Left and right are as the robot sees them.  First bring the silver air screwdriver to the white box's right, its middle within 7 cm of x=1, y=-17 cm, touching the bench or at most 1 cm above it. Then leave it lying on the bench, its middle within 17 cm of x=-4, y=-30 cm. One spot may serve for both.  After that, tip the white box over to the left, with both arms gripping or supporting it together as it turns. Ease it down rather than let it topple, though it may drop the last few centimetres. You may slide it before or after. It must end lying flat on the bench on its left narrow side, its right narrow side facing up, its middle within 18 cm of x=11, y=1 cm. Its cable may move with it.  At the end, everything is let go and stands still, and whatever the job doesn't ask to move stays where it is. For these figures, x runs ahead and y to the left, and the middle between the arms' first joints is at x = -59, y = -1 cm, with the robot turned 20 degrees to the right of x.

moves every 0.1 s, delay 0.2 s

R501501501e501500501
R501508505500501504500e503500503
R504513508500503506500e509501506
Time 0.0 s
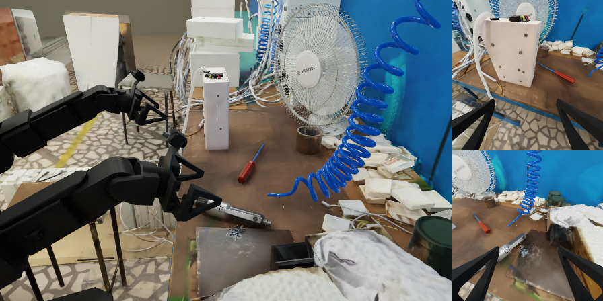C528 R491591388587535535537500407099e387604335 L450594492586538534537498407099e337604460

R506518516501504508500e515501509
R506524521500505511500e520500512
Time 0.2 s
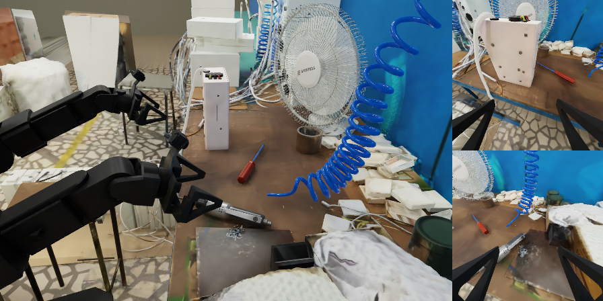C528 R492592387588536532534502406099e388604335 L450594492586538534537498407099e337604460

R506527525499505512500e523500514
R505528529499506513500e526499517
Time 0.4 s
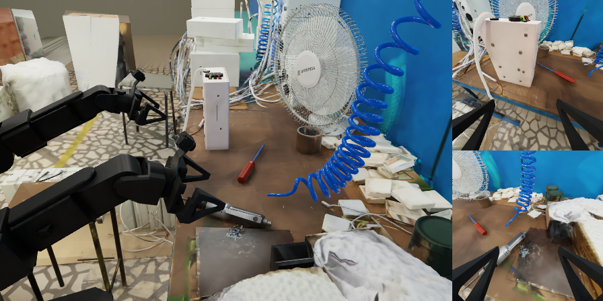C528 R494596390586542528528505404099e392604337 L450594492586538534537498407099e337604460

R502529531499507514500e528498519
R500529534499506514500e529496521
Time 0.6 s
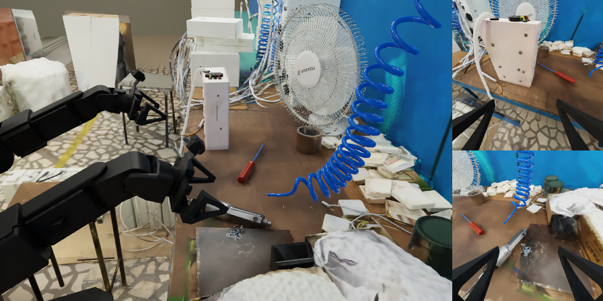C528 R496601393584550522521507403099e397604339 L450594492586538534537498407099e337604460

R498527533497507513500e530495521
R495525530496508512500e530493522
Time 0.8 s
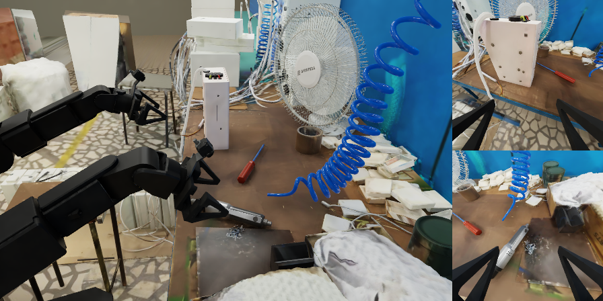C528 R497607399579559515512509401099e405603344 L450594492586538534537498407099e337604460

R493522530496507511500e530492522
R492520527496508510500e528490522
